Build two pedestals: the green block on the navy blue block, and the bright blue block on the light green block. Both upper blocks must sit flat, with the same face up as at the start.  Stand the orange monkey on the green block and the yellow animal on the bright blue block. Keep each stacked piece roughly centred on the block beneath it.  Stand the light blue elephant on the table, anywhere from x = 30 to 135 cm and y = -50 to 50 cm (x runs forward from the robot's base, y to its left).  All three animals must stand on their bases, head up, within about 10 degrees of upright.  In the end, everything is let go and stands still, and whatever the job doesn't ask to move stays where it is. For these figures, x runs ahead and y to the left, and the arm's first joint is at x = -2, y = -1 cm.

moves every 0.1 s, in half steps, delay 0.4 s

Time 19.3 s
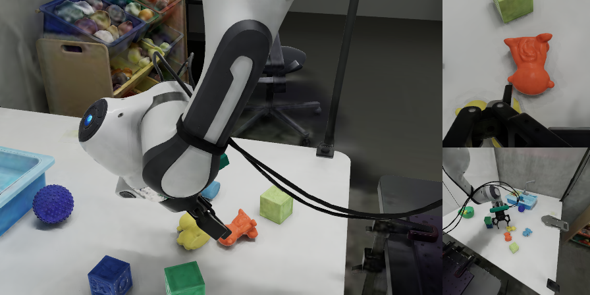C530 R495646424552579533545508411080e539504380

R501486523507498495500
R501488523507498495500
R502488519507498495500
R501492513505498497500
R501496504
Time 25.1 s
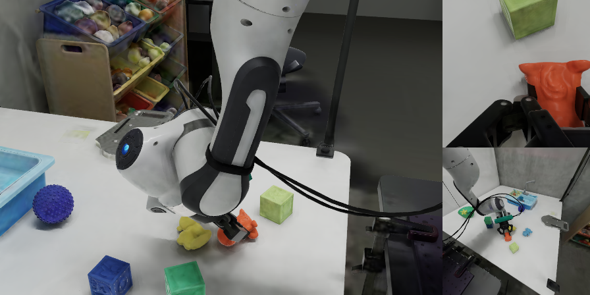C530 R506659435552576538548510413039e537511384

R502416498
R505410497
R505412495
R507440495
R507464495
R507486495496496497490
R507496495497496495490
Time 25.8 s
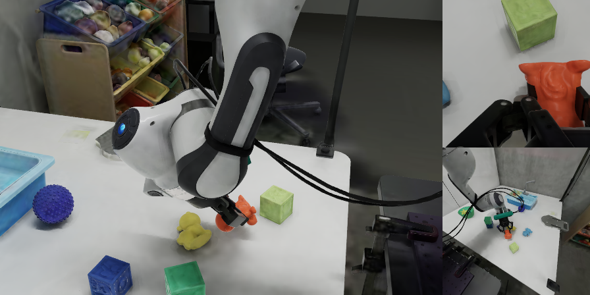C530 R505647436552576538547512412039e540504384

R505500497497496495490
hold
hold
hold
hold
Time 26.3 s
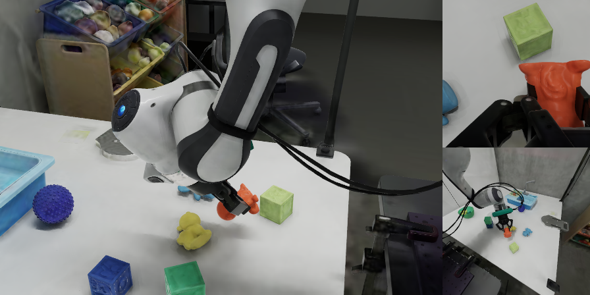C530 R506643436552576538547511412039e543500383

hold
hold
R496474499
R496448499
R493408494499498504490
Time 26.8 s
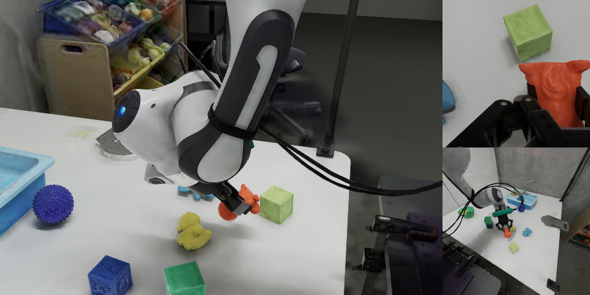C530 R506643436553576538549510413039e543499383

R492378488497496505490
R493384474489488516490
R498402463483478525490
R501432455475472532490
R502456453470468535490
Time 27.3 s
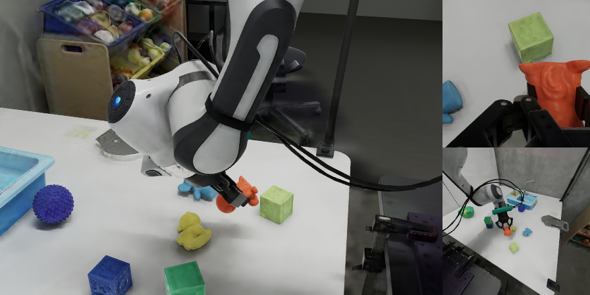C530 R505636436552576539550510414039e545496382

R499470455468466536490
R497476456468466536490
R493478456466466534490
R490478451464466533490
R486480450462468533490
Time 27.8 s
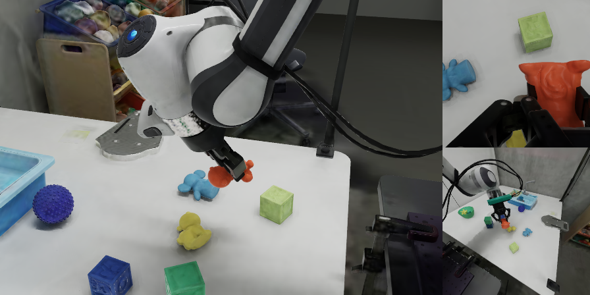C530 R501620430534587536562508422039e560480379

R484480450462468533490
R482482451461468531490
R481482453461468529490
R479484455461468529490
R478486459464468527490
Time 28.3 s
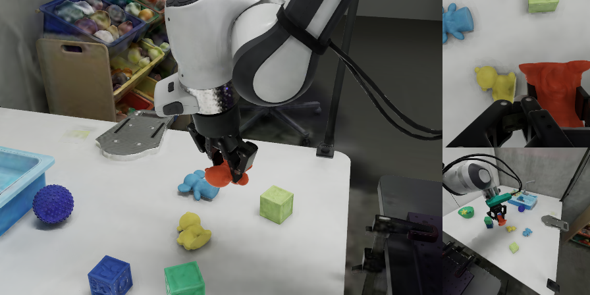C530 R498617423513596523576505435039e571473380

R478488461464470527490
R477488463464470525490
R477490465463470523490
R479492465461470519490
R475492464460470514490
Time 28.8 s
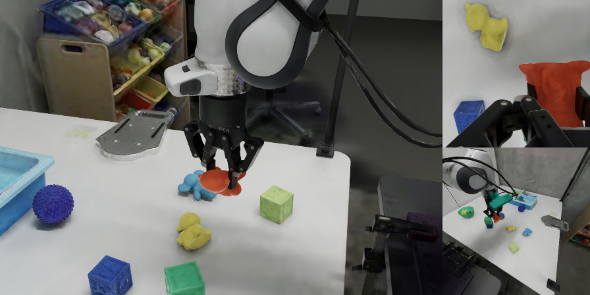C530 R495615411496600495589501454039e577471382

R466496466458470514490
R460500465454470513490
R458506465453472511490
R456510466451472508490
R454512466452474506490
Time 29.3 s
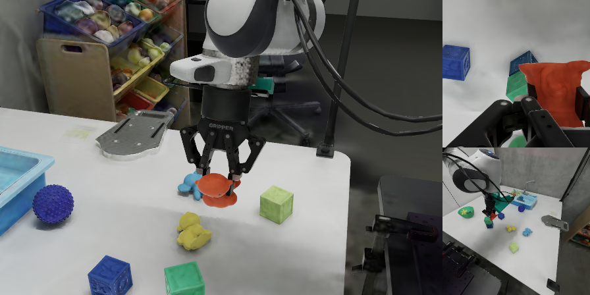C530 R493612402490595470597501474039e578471386

R452512466452474506490
R452514466450474504490
R452516466451474502490
R452520467449474500490
R455526472451474498490
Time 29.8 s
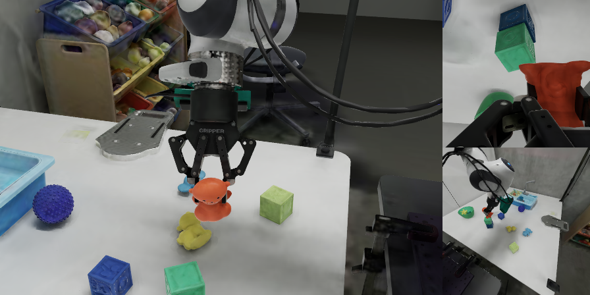C530 R491611394497584446600499493039e574476394

R456532475452474494490
R459540479455474493490
R461546482457474491490
R462562486465478491490
R465572491471482492490
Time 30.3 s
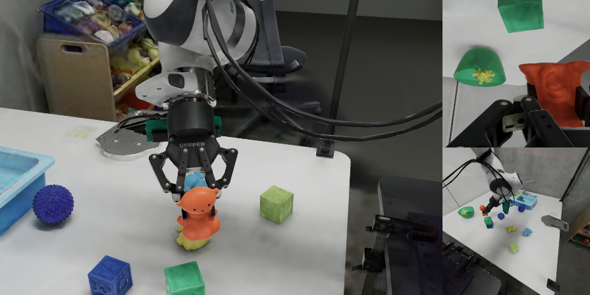C530 R486611383513563423599498515039e564491406

R470570496481488494490
R475566503488494498490
R480558510494496499490
R485548513
R487542514
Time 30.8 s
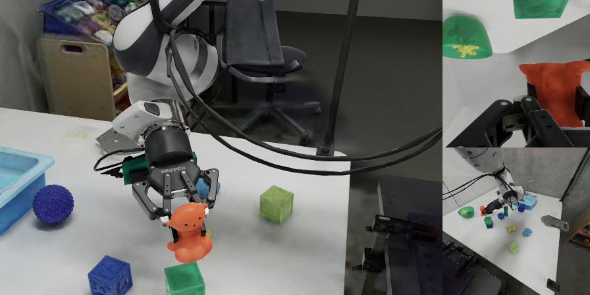C530 R483617378527545415596498529039e555509414

R489540512
R491540512
R494542511
R494542511
R496538511
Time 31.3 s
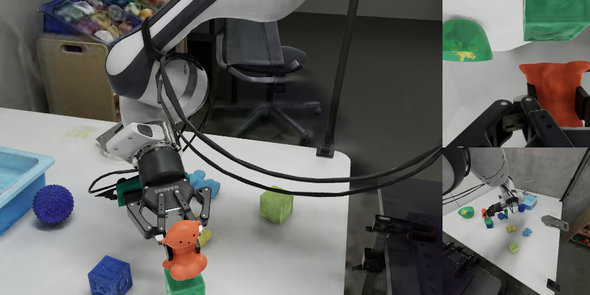C530 R481624378529541413595498531038e551519416

R496534511
R496528511
R496526511
R496524511
R496522509
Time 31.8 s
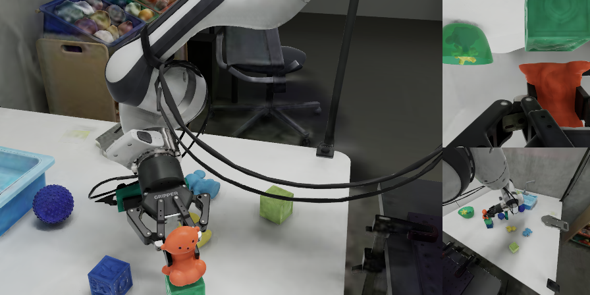C530 R481626378529540413595498531038e550522416

R497518505
R497512504
R500504502
hold
R500496500
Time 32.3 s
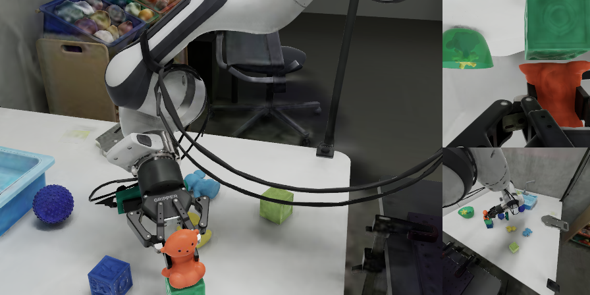C530 R481629379529541414595498531038e549523416

R502496500
R502496500
R502496498
R502496498
R502496498
R502496498
R502496500
R502496500
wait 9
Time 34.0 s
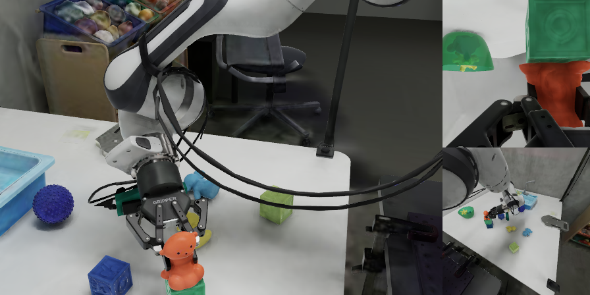C530 R480630379529541414595498531038e549525416

R502500498500502500539
R502500498500502500539
R502500500500502500539
R500500502500502500531
R498502502500502500522
R498502502500502500512
hold
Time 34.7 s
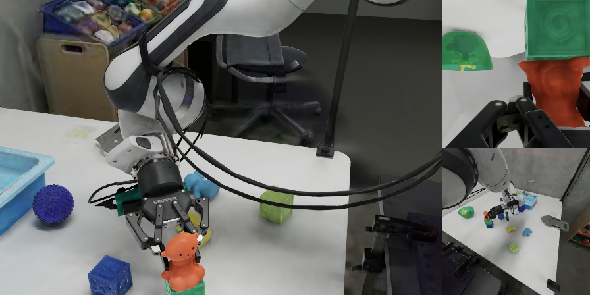C530 R481629379530541414595498532056e549524416

hold
R496502499
R496502499
R496502499
R496502499
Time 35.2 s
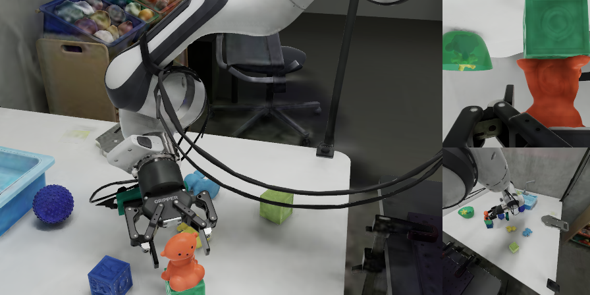C530 R481629380529541414595498531078e549524416

R496502499
R496502499
R490492520
R483480541
R476466567502500500510
R475454583502498498510
R477450591502496498508
R486466569503494496500
R490460580515486497500
R493452593527480497500
R495460605533476499500
R496470609537476499500
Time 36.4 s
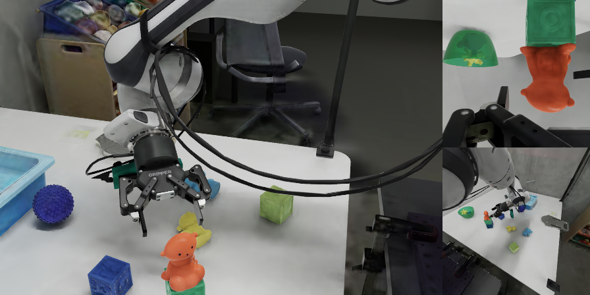C530 R477623391527544414595500530088e550524417

R499482602535478499500
R500500600535476501500
R502514600532476503500
R502520598532474505500
R502530598529474506500
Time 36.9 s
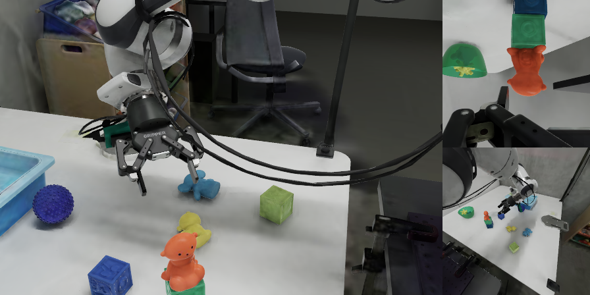C530 R475615410533559427592497539088e549524416

R500536598529474506500
R497542595529476508500
R492548598529476510500
R489552600531476510500
R490552596529476510500
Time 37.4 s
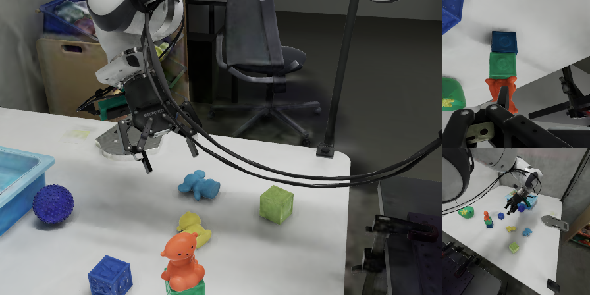C530 R475616425538573443587492549088e547524414

R490552596528476512500
R490554596530474512500e504518511
R493552593528476512500e507514514
R494554587526476514500
R497556585523476517500
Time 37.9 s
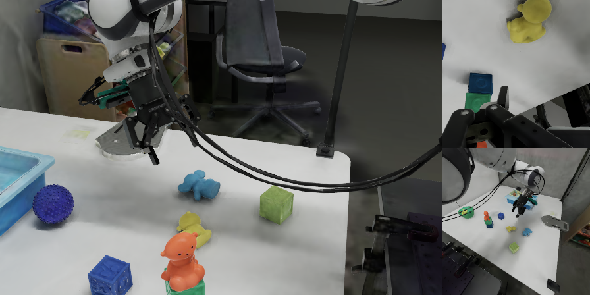C530 R475622444539585464580488559088e546526413

R499552582521476515500
R505552577520478514500
R508546569518480512500e526500530
R510542561516482510500e526500530
R508536549512484509500
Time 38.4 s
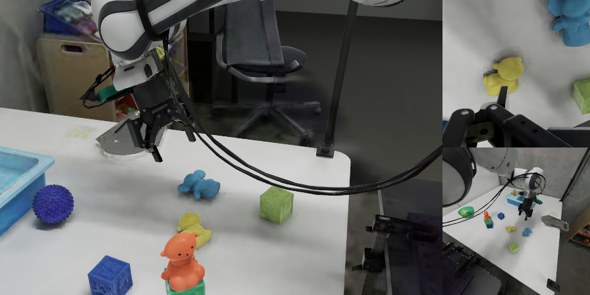C530 R473630460534593485573484566088e547526414

R504528531507488508500
R502528521505492505500
R501528515503494505500
R501528513e514524521
R504530511e516528524
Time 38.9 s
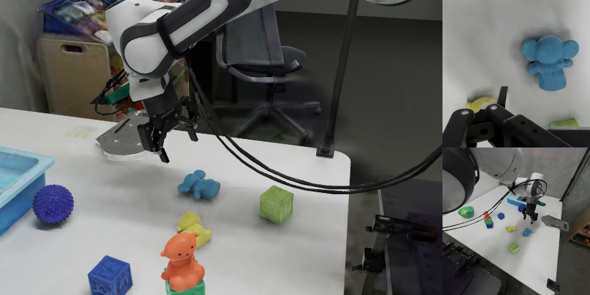C530 R474638474528596500567481572088e551526418

R501530513
R503534513500500502500
R500534512
R496530509
R492524507e507532516
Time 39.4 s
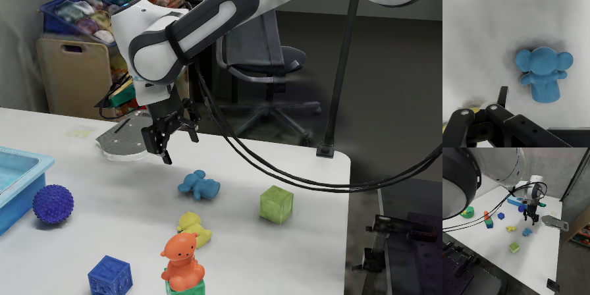C530 R474640476526596503564480574088e552527420

R492520507e507530514
R492518507
R496516507500506502500
R496516507500506500500
R497514505
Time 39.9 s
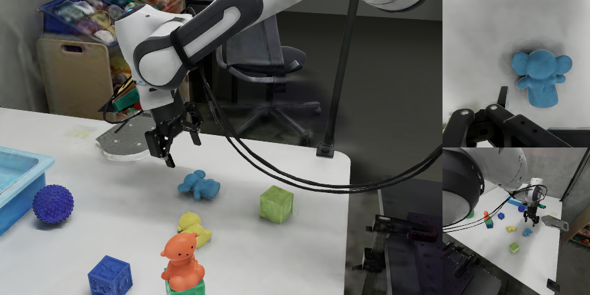C530 R475642477526596503563480576088e553529422

R500510502
R500504500
hold
R500494498
R502494498
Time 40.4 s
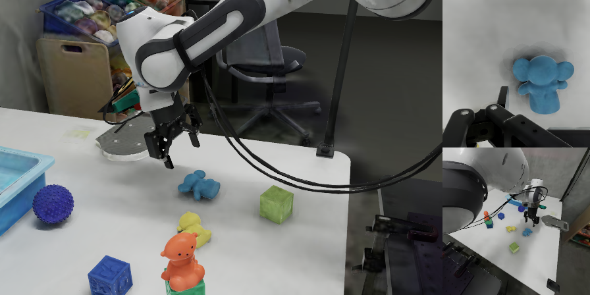C530 R474644478525597503564481574088e554531423

R502496498
hold
hold
hold
hold
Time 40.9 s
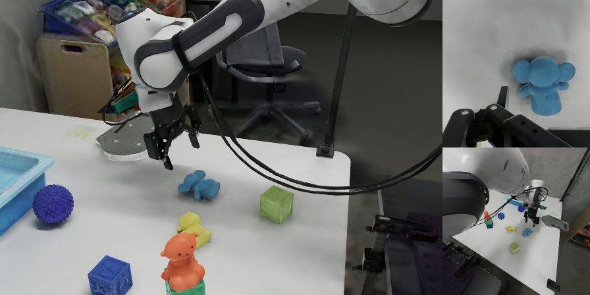C530 R474645478525597502565481574088e554532423

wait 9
R502496502
hold
hold
hold
hold
hold
hold
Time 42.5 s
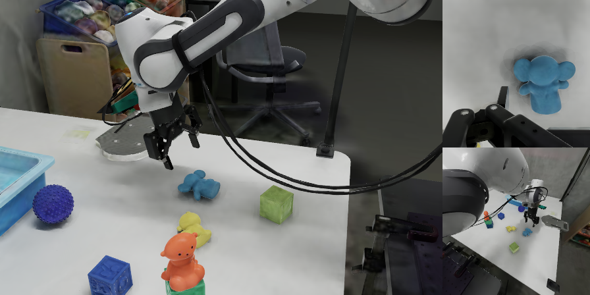C530 R474644478526597502565481574088e554532423

hold
R504522501
R509544504500498502500
R513562505
R511572506
R503564505
R499560506501500506500
R495552505501500506500e513544517
R494548507501500506500e513544517
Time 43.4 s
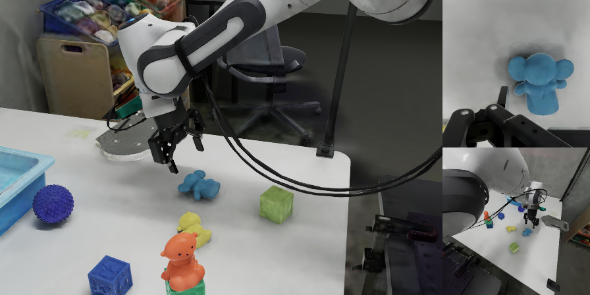C530 R478649478528596503564479574088e554533423

R489540504498502508500
R489538502496504509500
R487534503496504509500
R487534503496504509500
R485532503496504509500
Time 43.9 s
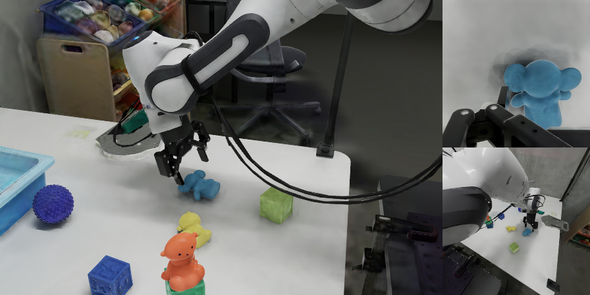C530 R480656478529595505561477575088e555536424

R485534505498504510500
R483534505498504510500e513544515
R483530505498506510500e514542513
R483526505496506509500
R487522505496506509500
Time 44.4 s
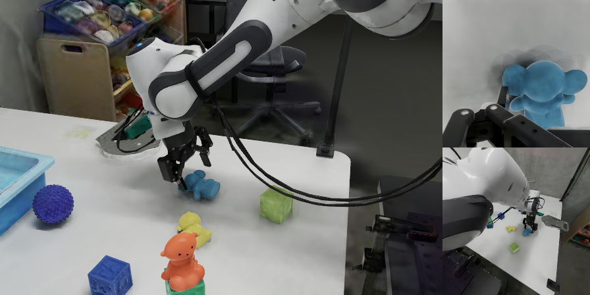C530 R481658478530595505561477576088e555538425

R487518505496506507500
R485516505496506507500
R485516503496506507500
R489516504497506505500
R493514503497504504500
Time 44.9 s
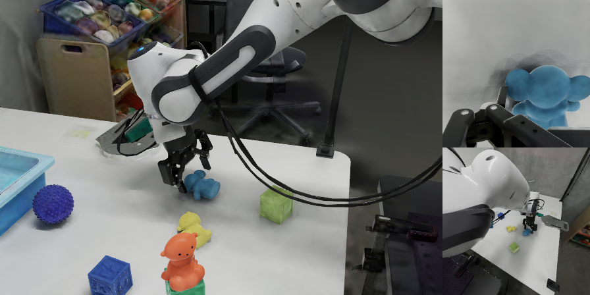C530 R481660478528596506561477576088e556540426

R495508503
R496502499
R496496499
R498494498
R502494498
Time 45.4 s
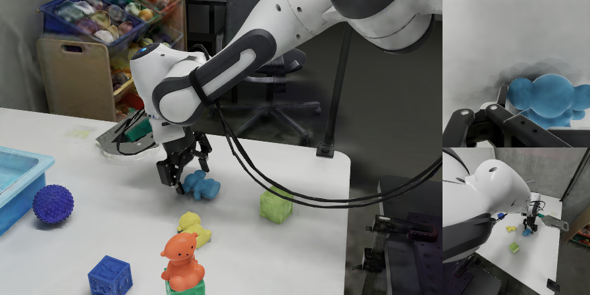C530 R480662479526597503564480574088e557543427

R504496499
R504496499
R504496499
R504496499
R502496498
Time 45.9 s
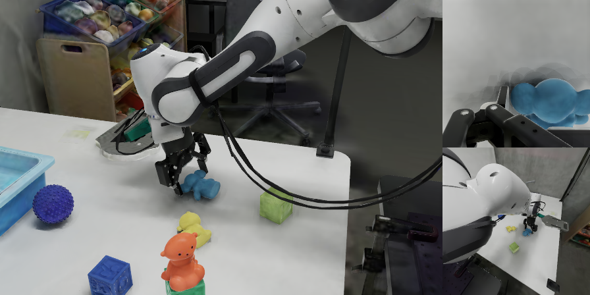C530 R479663479525597503565481574088e557544427

R502496500
R502496500
R504496503
R504496503
R504496503
R504496503
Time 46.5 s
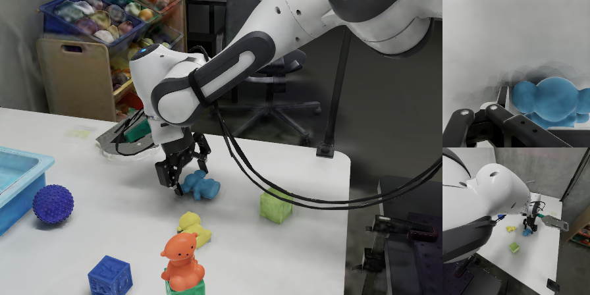C530 R479663478525597503564481574088e557544427

R504498501
hold
hold
hold
hold
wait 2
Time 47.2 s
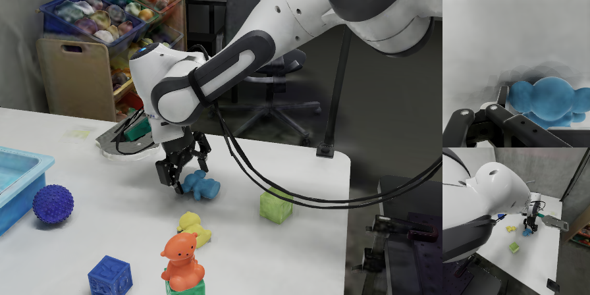C530 R479662479526597503564480574088e557544427

hold
hold
hold
R498500500500502502460
R498500500500502502460
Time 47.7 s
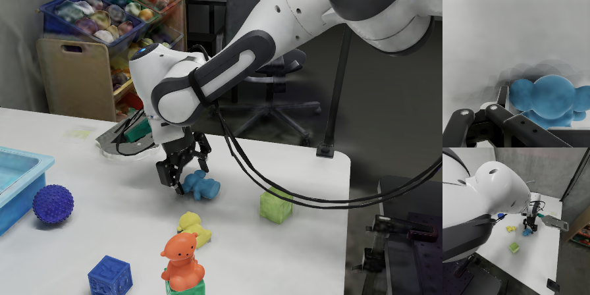C530 R480662479526596504563480575088e557543427

R498500500500502502460
R498502500500502502460
R498504500500502502460
R498504500500502502460
R498504500500502502460
R498504500
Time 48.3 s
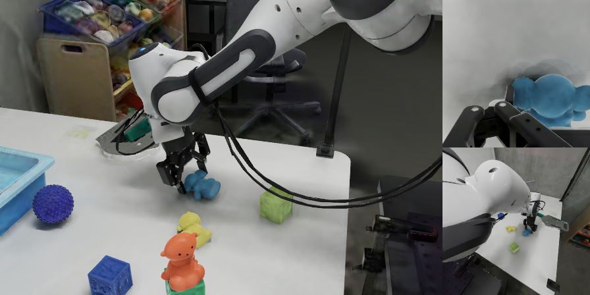C530 R479662479526596504563480575076e557543427

R498504500
R498504500
R498504500
R498504500
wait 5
R498484500
R498466500
R500440500
R500416498
R501406494
R502404490
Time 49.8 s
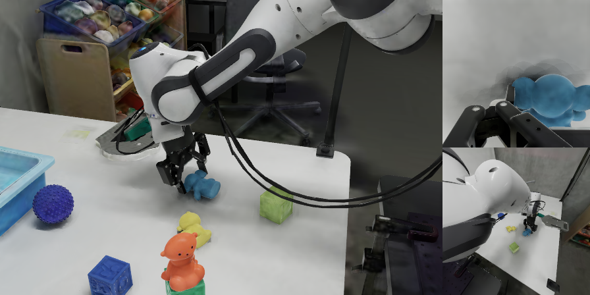C530 R479662479525597503564480574075e557542427

R507430485
R511454484497498493490e515472507
R514474482497500493490e511486506
R511484486497500493490
R511486494499498494490
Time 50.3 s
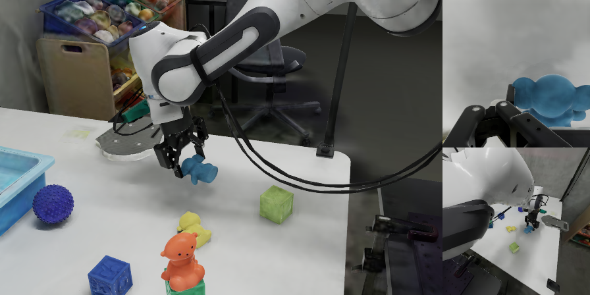C530 R478649481523597505565481574075e559535428

R509484498501498494490
R504484499
R502488500
R502494500
hold
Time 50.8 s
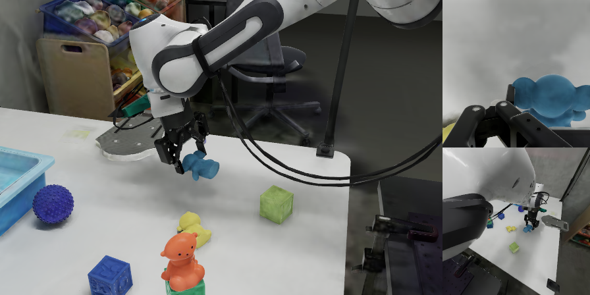C530 R479647479524597503564482574075e561532429

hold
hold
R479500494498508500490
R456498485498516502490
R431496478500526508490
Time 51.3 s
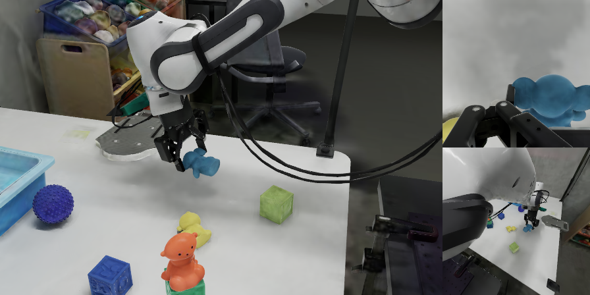C530 R479646478525597503564481574075e561532429

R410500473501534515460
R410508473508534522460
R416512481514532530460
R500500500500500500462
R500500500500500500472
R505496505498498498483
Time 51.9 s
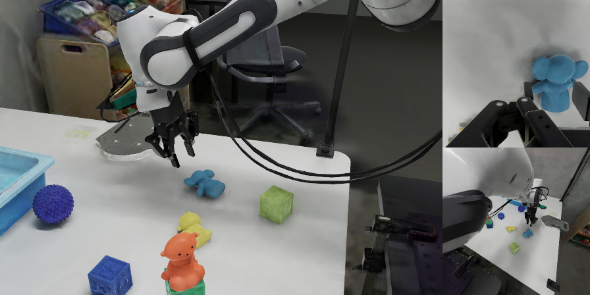C530 R473643476523597504572480566041e558532427

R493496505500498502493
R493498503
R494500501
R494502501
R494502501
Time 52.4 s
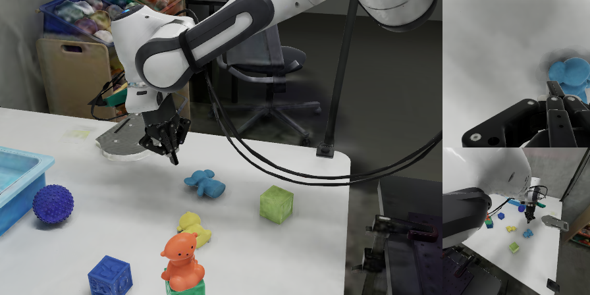C530 R469643474520598505577481560000e557532426

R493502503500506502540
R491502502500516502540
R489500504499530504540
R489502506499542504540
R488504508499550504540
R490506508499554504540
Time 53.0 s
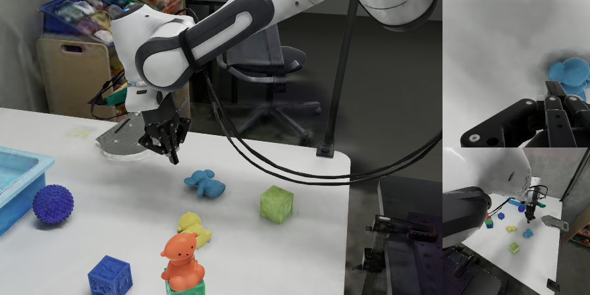C530 R469642474520598505578481560008e557532426

R488510508501556504540
R486512507504558503536
R487514505504558503526
R484514507504558503517
R484514507505556505507
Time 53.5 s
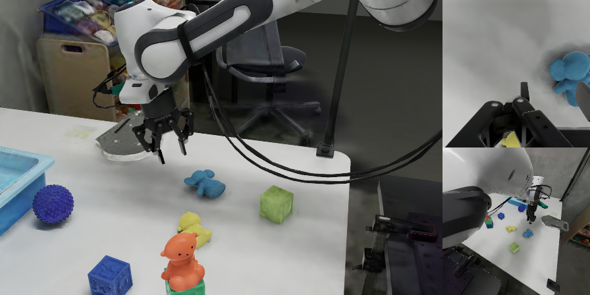C530 R468640476517598501591484539056e557532426

R484514509505556505500
R484516509507556506500
R483514511507558506500
R483514513507558506500
R483512513509558504500
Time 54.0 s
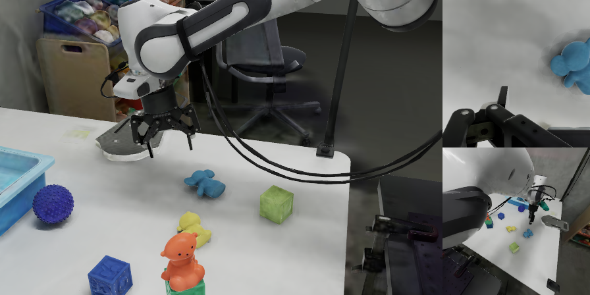C530 R468640477516599498599484507087e557533426

R483510515509556504500
R483510513509556504500
R485508513509556504500
R487508514510556502500
R491506514510556502500e482500486
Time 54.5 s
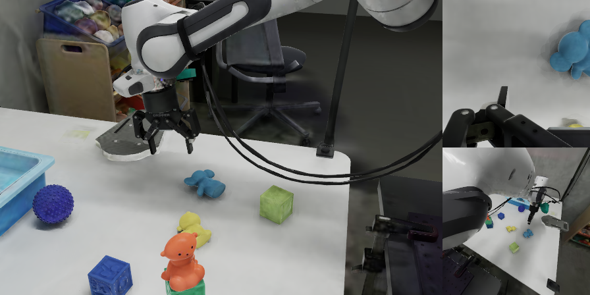C530 R468641478514599496595485473087e557533426

R491504514510556500500
R493502515512556500500
R493500515513556499500
R495500513511556498500
R498502512511556498500
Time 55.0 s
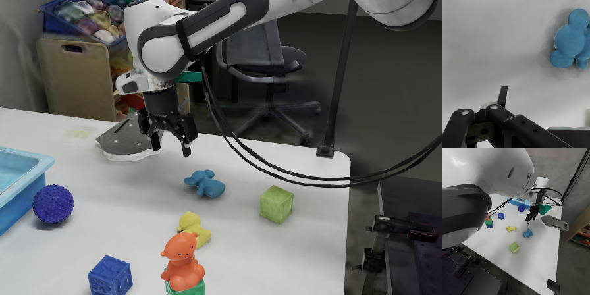C530 R468642479513599496579487440087e556533426

R500504512509558498500
R502504511509558498500
R502504511509556496500
R504502509509556496500
R506502509508556493500
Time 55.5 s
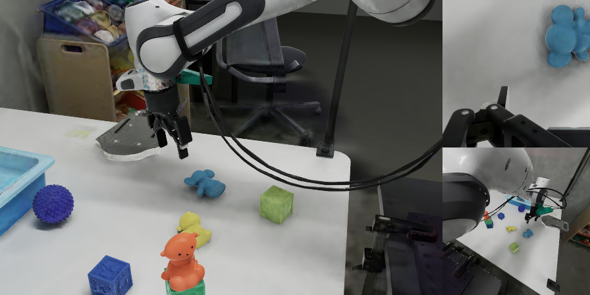C530 R469642480514599496554489417087e555532424

R507502508508556493500
R511502506506556491500
R511504504506556491500
R511504504504558491500
R511506504504558491500
